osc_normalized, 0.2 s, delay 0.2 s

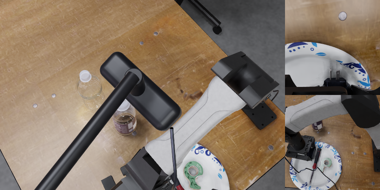R 346 37 31, -4 -1 -100, -14 -99 1, 63. Camera 456 94 821, -23 -33 -92, -81 58 0

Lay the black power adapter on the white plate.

[0.003, 0.002, -0.005, 0.000, 0.000, 0.000, -0.29]
